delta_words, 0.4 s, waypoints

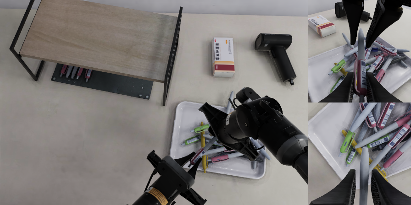R 157 751 211, -14 98 14, 70 20 -68, 19. L 95 758 151, 65 35 67, 72 0 -70, 14. Camera 877, 0 93 37, 100 0 0

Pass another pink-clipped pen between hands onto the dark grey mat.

R right 5 up 23 near 1 tipaway 0 open 1 L left 23 down 11 near 6 tipnear 1 ccw 2 tipleft 1 close 14
